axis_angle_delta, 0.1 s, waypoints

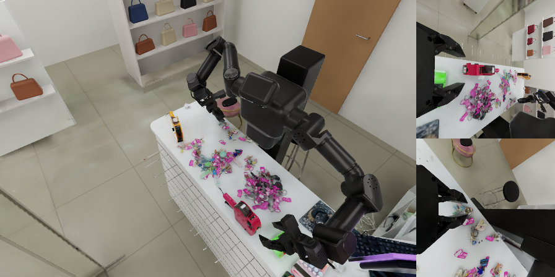R -70 -337 46, -39 39 -84, 71 70 0, 33. L 361 342 137, -6 -70 -71, -100 8 0, 79. Camera 808 438 1177, -46 -47 -75, -73 69 0

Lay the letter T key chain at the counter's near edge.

right position: 0.1 -0.4 1.5; rotation: -0.89 -0.07 0.46 0.5; gripper: 3.5
left position: 0.0 0.0 0.0; rotation: -0.39 -0.18 -0.90 0.3; gripper: 8.0
